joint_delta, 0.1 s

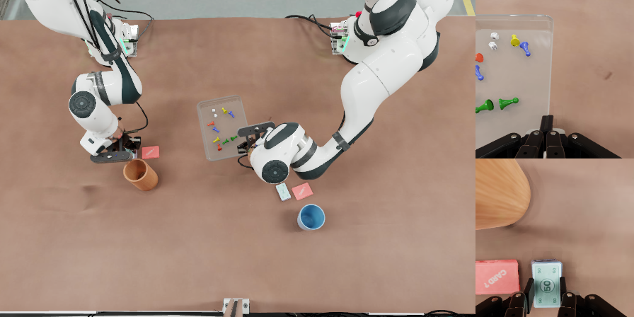R joints 37 18 -19 -139 13 154 3, 459 -389 29, -2 -2 -100, 9 -100 2, 33. L joints -6 64 -45 -78 12 106 122, 423 65 30, -60 -14 -78, -23 97 0, 2. Camera 866 32 1037, -35 -2 -94, 0 100 -2

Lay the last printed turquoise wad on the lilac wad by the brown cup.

R483511521492526532469467 L500500500500500500500498
